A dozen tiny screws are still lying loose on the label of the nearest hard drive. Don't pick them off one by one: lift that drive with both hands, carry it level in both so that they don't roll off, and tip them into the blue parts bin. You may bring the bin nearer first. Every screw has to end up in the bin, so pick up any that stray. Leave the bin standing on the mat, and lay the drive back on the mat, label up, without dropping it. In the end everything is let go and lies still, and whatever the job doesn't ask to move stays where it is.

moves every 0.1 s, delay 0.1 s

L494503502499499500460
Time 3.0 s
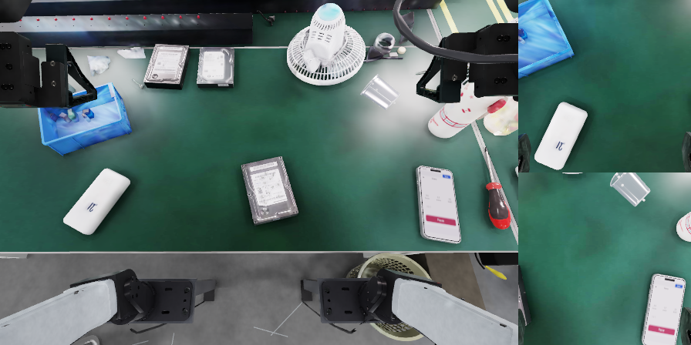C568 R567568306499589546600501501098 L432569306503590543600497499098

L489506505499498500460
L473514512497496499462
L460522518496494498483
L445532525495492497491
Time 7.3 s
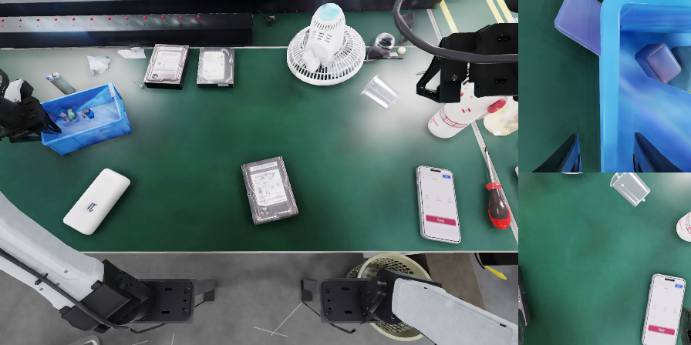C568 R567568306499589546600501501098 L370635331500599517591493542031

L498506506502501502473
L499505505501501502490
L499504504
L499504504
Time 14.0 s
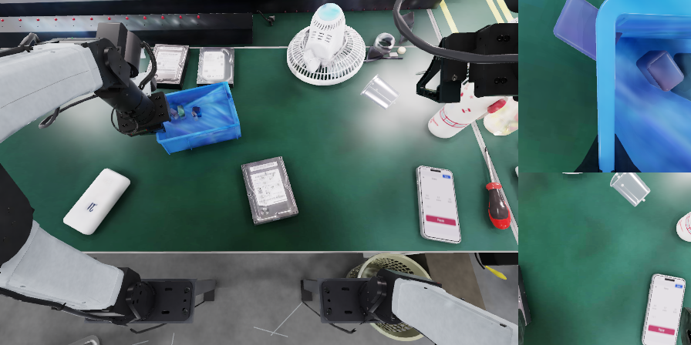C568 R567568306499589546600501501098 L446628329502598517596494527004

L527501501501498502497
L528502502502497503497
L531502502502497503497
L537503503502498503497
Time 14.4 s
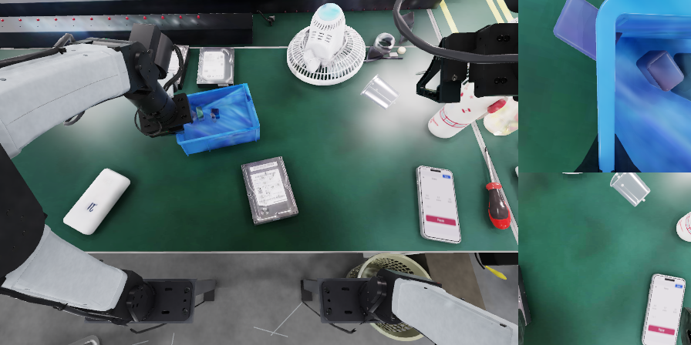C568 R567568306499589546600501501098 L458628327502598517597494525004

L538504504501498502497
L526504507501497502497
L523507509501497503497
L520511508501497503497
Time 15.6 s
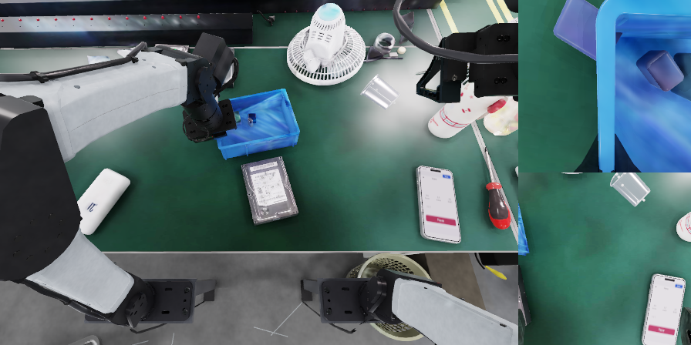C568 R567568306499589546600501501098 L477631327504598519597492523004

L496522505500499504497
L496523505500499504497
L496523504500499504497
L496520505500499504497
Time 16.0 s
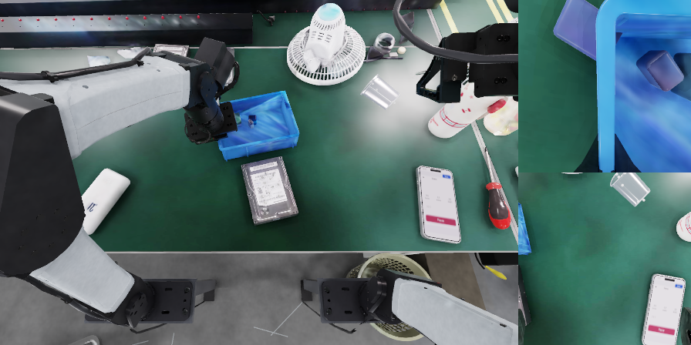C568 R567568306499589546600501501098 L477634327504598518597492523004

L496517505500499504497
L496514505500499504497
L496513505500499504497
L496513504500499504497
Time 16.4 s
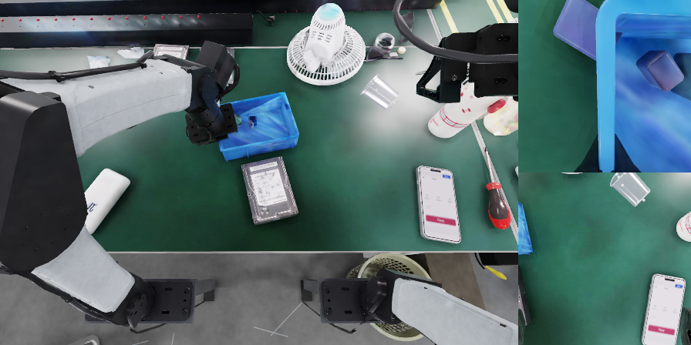C568 R567568306499589546600501501098 L477635327504598519597492523004

L496513504500499504497
L496511503500499504497
L496510502500499503496
L496510502499499503496
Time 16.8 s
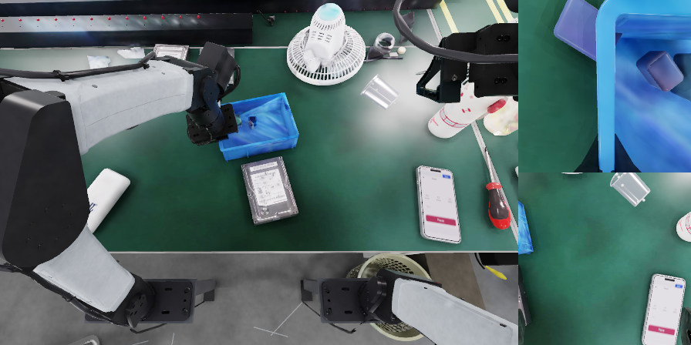C568 R567568306499589546600501501098 L477636327503598519597492523004

L496510502499499503496
L496509502499499503496
R498502500500498500460 L496509502499499503526
R495505499501496501460 L496509502499499503526
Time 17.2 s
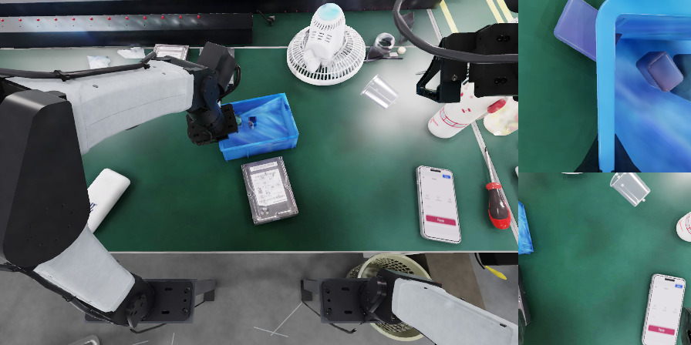C568 R567568306499589546600501501080 L477636328503598520597492523010

R489512498501490502460 L496502501499499503519
R483515497503484503460 L496488499
R473520496505475504460 L496467499
R466524496507468505476 L495451498
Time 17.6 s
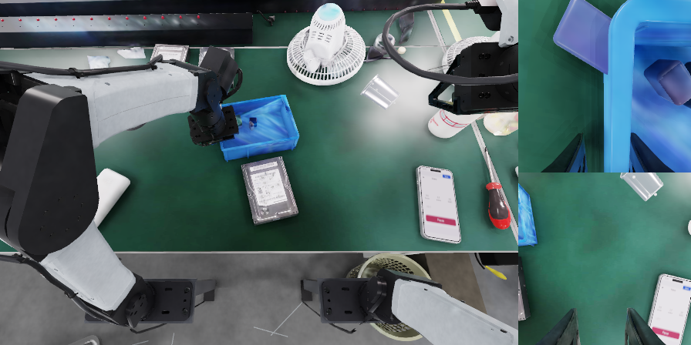C568 R565574305493589544600503510023 L476638329501598519597495524028

R459531496508460506492 L497442490505513498500
R454535497510455508500 L498437480510527495500
R451538498511451509500 L502445463513539493540
R449539498512449510500 L504457451514546493540
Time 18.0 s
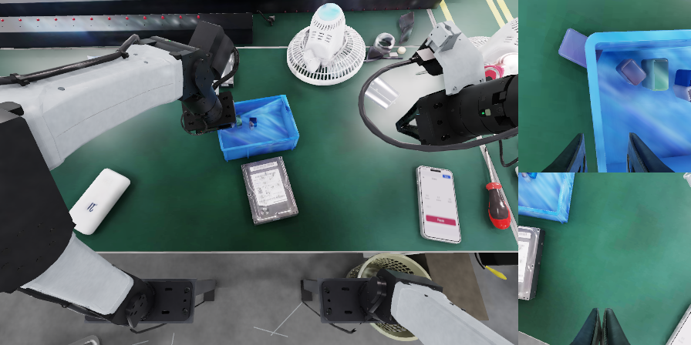C568 R554589302470587538587509548004 L477621326508596528599490507047

R450538498514448510500 L509474446515550492523
R450541498513447511500 L514482447517553491500
R453544498512448511500 L519490450519554489500
R455545497512448512500 L522494451521554488500
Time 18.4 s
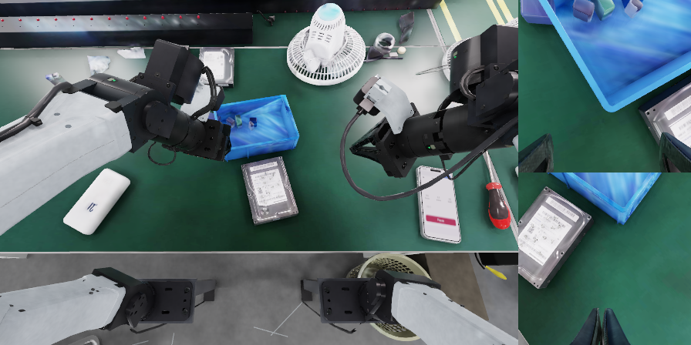C568 R540605300447582522553512584004 L478617308528591531591486461069

R460542496511452512500 L524503455522554487500
R465539496511455512500 L526509458522553487500
R471534495510461511500 L525513469521549487500
R475530494508465510500 L525514477521545487500
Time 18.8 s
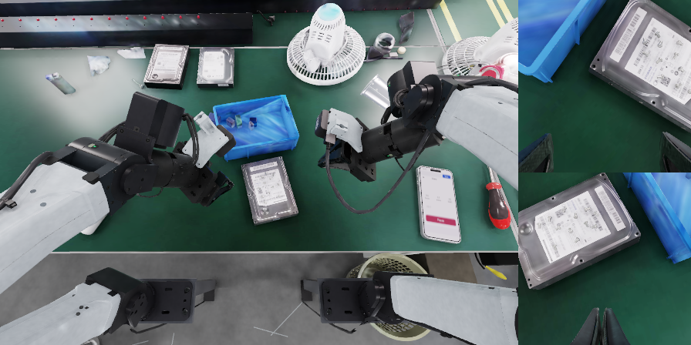C568 R530621301435576501510507599004 L482624293549584524561487422069

R480524493506471509500 L522510488519538487500
R483519493504476509500 L521509493517533488500
R487509496504483508500 L517504497514526490500
R490502497503488507500 L513499498511520491500
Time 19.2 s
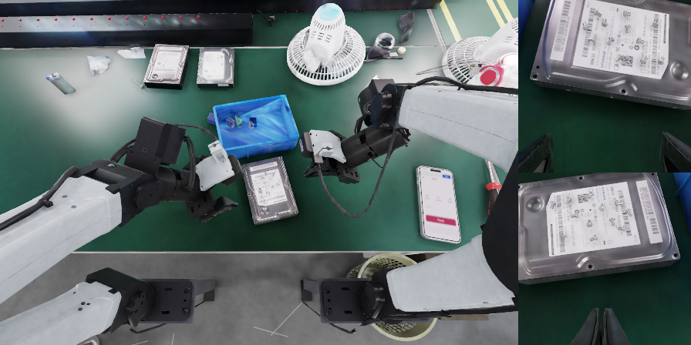C568 R526630300434574487484503599004 L486631290561577517534494406069

R492497497501493506500 L510494498508513492500
R493495497499496505500 L507493497506509493500
R493495496497497505500 L506493495503506494500
R493495495496498504500 L505494494502505495500
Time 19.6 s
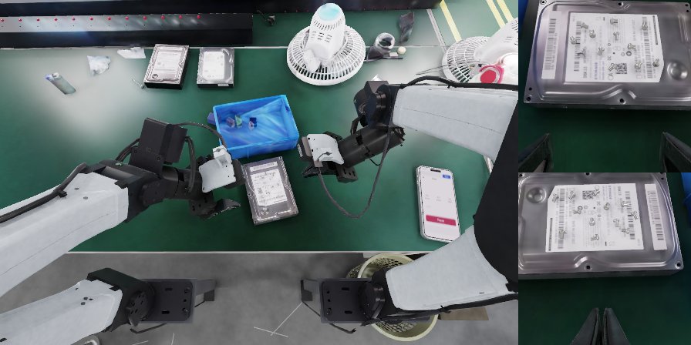C568 R526631300433573487479498598004 L487631291565575516526499403069

R493495495496499504500 L504495494501504495500
R494495494495499504500 L504495493500504495500
R495495494495500504500 L503495494500503496500
R497496495496500503500 L503495497501502497500
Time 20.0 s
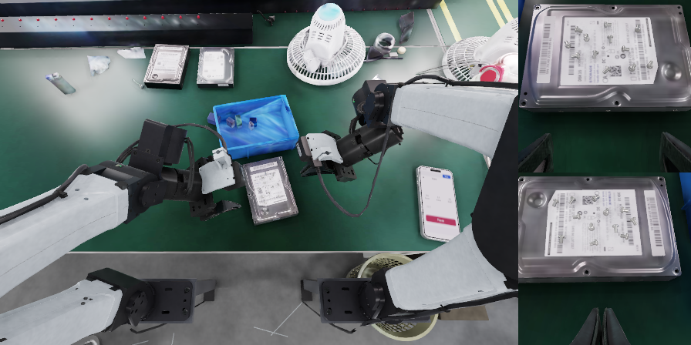C568 R525630300432572486478498597004 L488631290567573515523498403069

R498497495497500501500 L501496498
R499499497 L500498499
hold
hold
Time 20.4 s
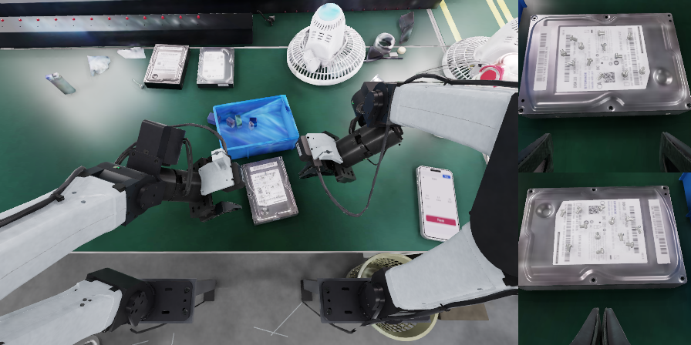C568 R524629299431570483478501597004 L489629290569571515522499402069

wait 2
R499506498 L502506500
R497511495 L504511500
R495521495 L507521501
R493530494 L508529504
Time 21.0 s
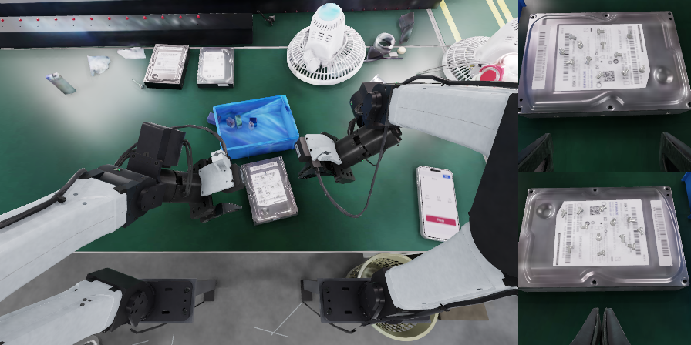C568 R523631298431570483477501597004 L489632290569571515522499402069

R492531497 L509529505
R492528500 L509524507
R493519502 L510514510503498500500
R493513502503502501500 L510509510503497501500
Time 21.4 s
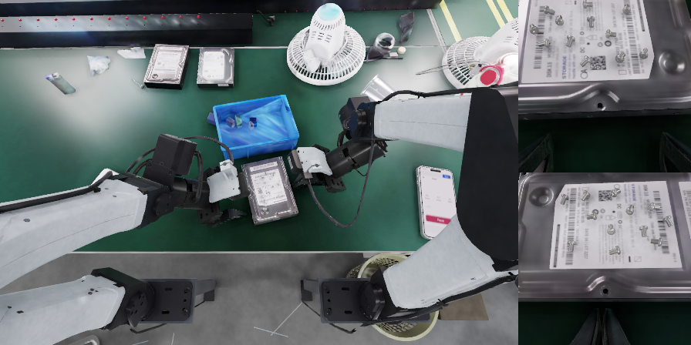C568 R521639296432571481476502597004 L492639289570571513521498402069

R493508500501501502500 L508505508502498500500
R493504498 L506503506502498500500
R491499497499501505500 L509496508503500498500
R487496495498500507500 L514490511505501495500
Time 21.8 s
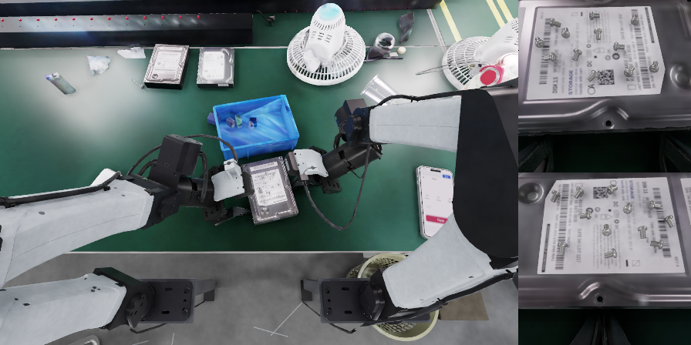C568 R520640296431571482477502597004 L493640290570570514521499402069

R482489493497500511500 L520479515509504492500
R477483491496499514500 L526469518512506488500
R475475491496499515500 L528460520514507487500
R474467492496499517500 L530450521516508485500
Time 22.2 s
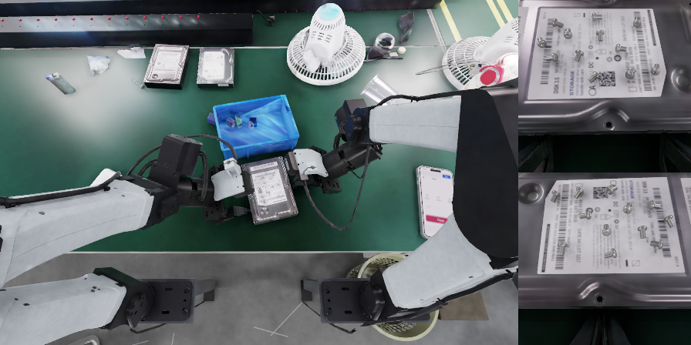C568 R520640296431570482477502597004 L493639290570570515522498403069

R474454492497499517500 L529437520515508485500
R475442493497500517500 L529425519515508485500
R475431493498500517500 L529416519515508486500
R475426491498500517500 L529413517515508485500
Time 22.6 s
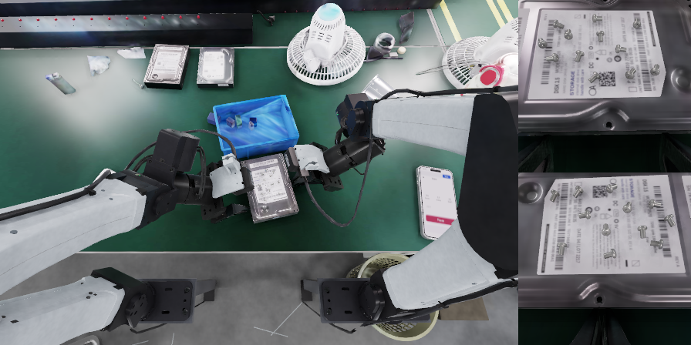C568 R519633297431571483477501597004 L493631291570570516523499403069

R475433488496499517500 L529420513513509485500
R475440485494499517500 L529428510512510485500
R475454484494499517500 L528441510511510485500
R475463484494499517500 L529450510511510485500
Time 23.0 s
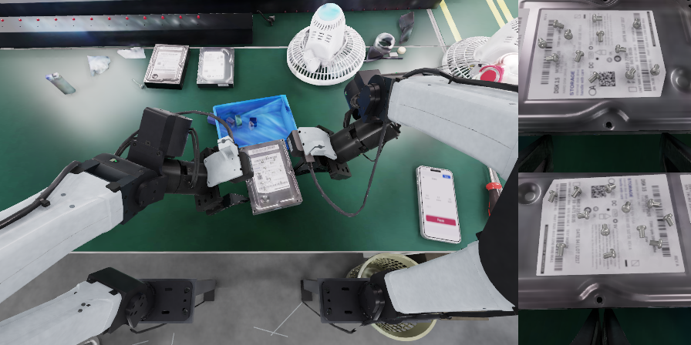C568 R519622298431571484477500597004 L493621292569570517523500403069

R475468484495499517500 L529456510512510485500
R475469486496499517500 L529457511513509485500
R475470487496499517500 L529456513514509485500
R475470488497499517500 L529456513514509484500
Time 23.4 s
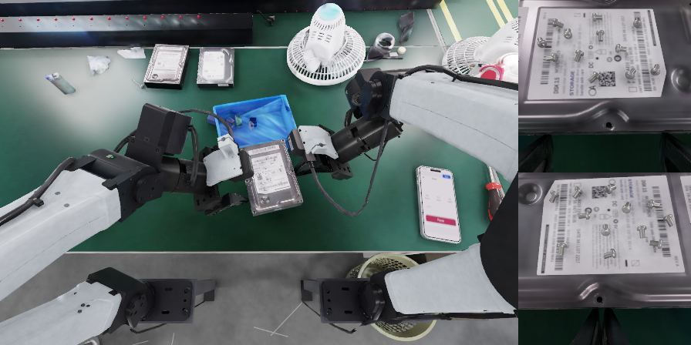C568 R519621297431571483477502597004 L493621291569571515523499403069

R475470489497499517500 L529456514514509484500
R475470489497499517500 L529456514514509484500
R474470493497499517500 L528456517514509484500
R473470496497499517500 L527457521514509484500
R470470507497499517500 L525457531514509485500
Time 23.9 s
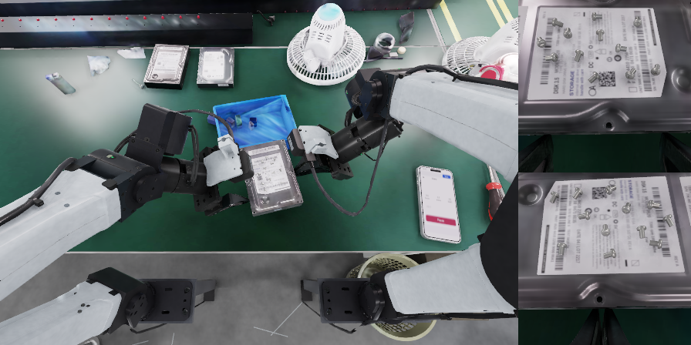C568 R519621298431571483477502597004 L493620291569571516523499403069

R467472516497498517500 L523460540513509485500
R463475528496498517500 L521462552512510485500
R461477535495498517500 L520463559512511485500
R458477541495498517500 L520462565512512484500
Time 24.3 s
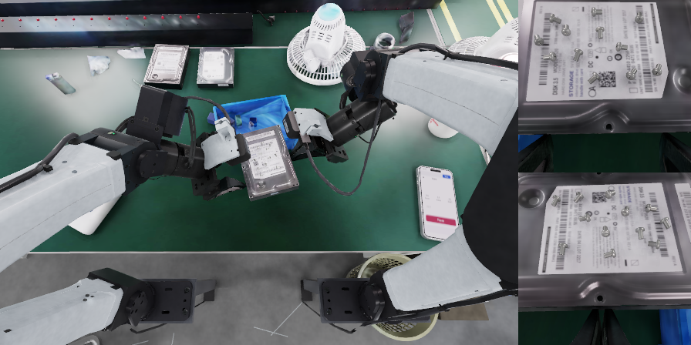C568 R517619310431571484476500597004 L490621303568572516525498403069

R456476543495498517500 L520462567513512484500
R455476542494498516500 L520463566512512484500
R454476541494497516500 L521464564511512484500
R455477537493497515500 L522466560510512484500
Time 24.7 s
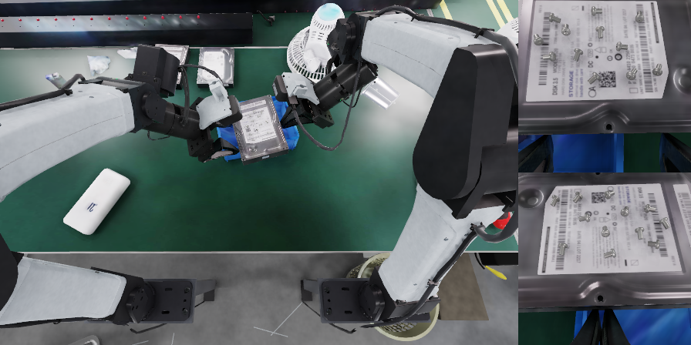C568 R513619328431571485476497597004 L486620321567572517525500403069

R455478533492497515500 L523468555509512484500
R456478523493497515500 L525468546509513485500
R457478517495496515500 L527468539510513485500
R459476508499496516500 L530466529515513486500
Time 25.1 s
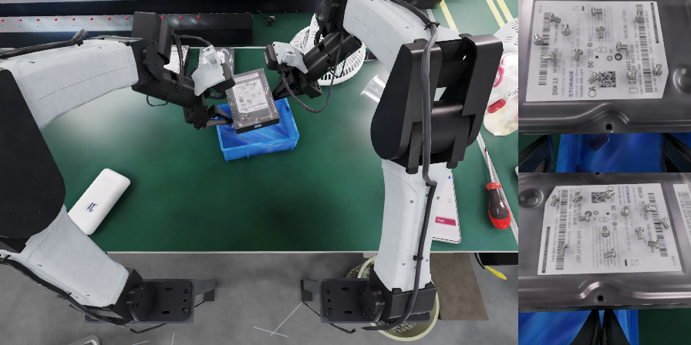C568 R509619347430570487477494597004 L482620341567572519525502403069

R459474503504495517500 L532464525519512487500
R459470496510494519500 L534459517525512488500
R459464496516494520500 L535454518531512489500
R459455492522493522500 L537447514536513490500
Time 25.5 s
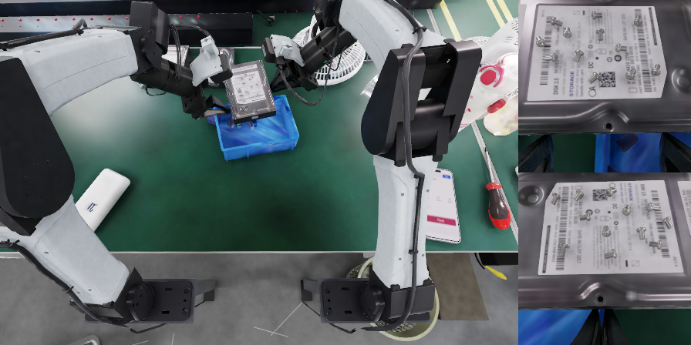C568 R508621351429570491477489597004 L482620344567571523523510403069

R458440491527491524500 L538437513541513492500
R458433492532491525500 L538433514544512493500
R458435493533490525500 L538434514546511494500
R459443491533488525500 L538442513545511495500
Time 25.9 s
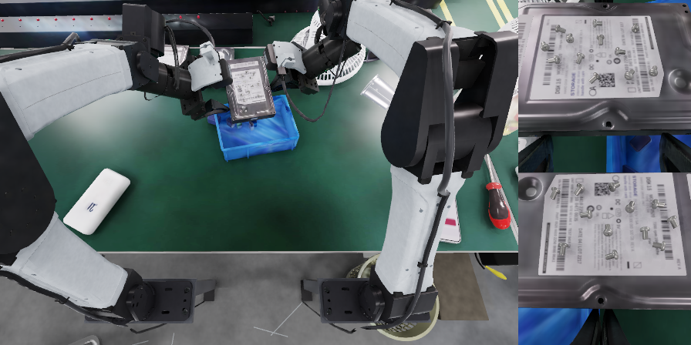C568 R508616350427568507478467592004 L482614344565566537520532408069

R460448491532487525500 L537446513544511495500
R460449491533486525500 L537446513544511496500
R461446490534485525500 L537443512545512496500
R461443490536484525500 L537440512546512496500
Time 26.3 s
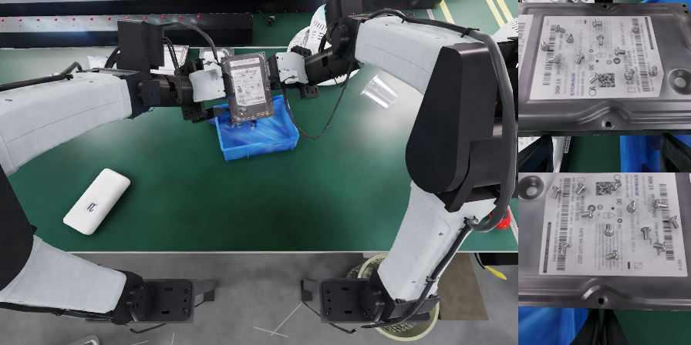C568 R508617351424562521480448583004 L482614344561560551517553417069

R462441489537483524500 L537438511547512496500
R462441488537483523500 L537438510547512496500
R462441486537482522500 L537438508546512496500
R462442485533481521500 L537438507542513496500
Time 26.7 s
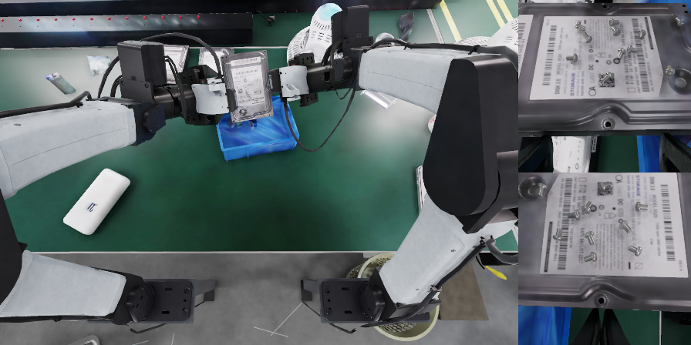C568 R508616352421551534483429568004 L482614345559550564512572432069

R462441484529481519500 L537438506537513495500
R463442482524480517500 L537438505531513494500
R464445479519480516500 L538441503527513493500
R464448477515480514500 L538445500523514492500
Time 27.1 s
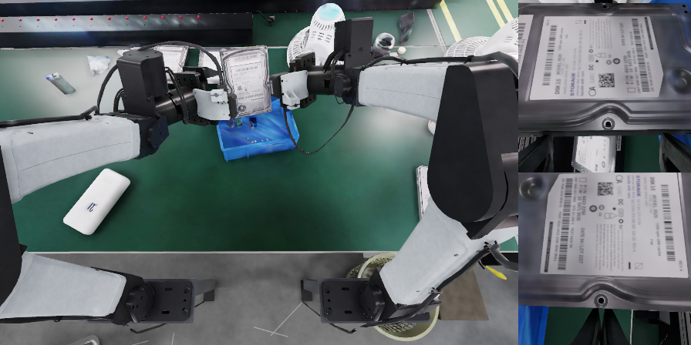C568 R508613354419543541486419557004 L481611347557542571510582443069

R464452475513480514500 L538448498520514492500
R464454473512480513500 L538450497519514492500
R464454473512480513500 L538451497518514492500
R464455473511480513500 L538451497518514492500
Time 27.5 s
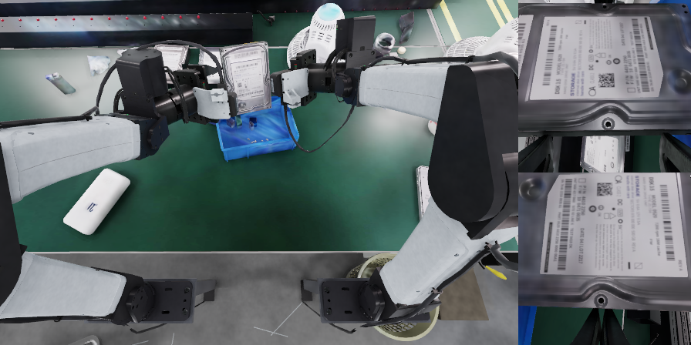C568 R508612355419542541486418555004 L481610347557540571510583445069

R464455473511480513500 L538451497518514492500
R464455473511480513500 L538451497518514492500
R464455472511480513500 L538451497518514492500
R465452470507481512500 L538448494514514491500
R465449468502481511500 L539445492510514491500
R467447460495481510500 L540443485503514489500
R469445456490481509500 L541441480497514487500
R472451447487482509500 L543447472493514486500
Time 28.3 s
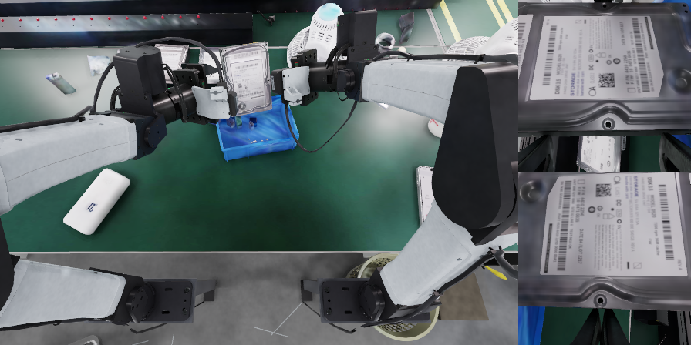C568 R508610352419546537485424563004 L481608344557545569511579440069

R475461439485483509500 L545456464491515485500
R479472428482484509500 L547466454488515484500
R481479422480485509500 L547471448487515483500
R483484417479486509500 L547476441486514482500
